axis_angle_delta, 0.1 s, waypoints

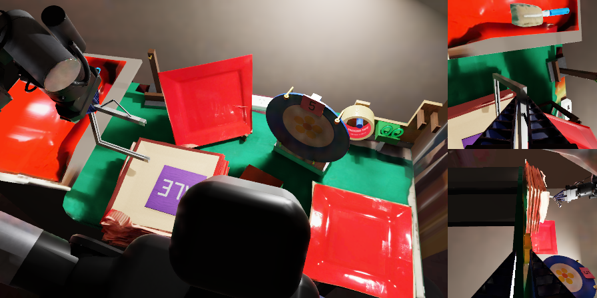R 134 -175 -1, 39 92 0, -1 0 100, 22. L 366 382 244, 38 19 -90, 92 -13 36, 15. Camera -76 -40 843, 55 13 -83, 24 -97 0

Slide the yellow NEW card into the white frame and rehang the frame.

right position: 1.3 2.9 0.0; rotation: 0.87 -0.46 -0.17 0.1; gripper: 2.2
left position: 0.0 0.0 0.1; rotation: -0.07 0.53 0.85 0.1; gripper: 0.0
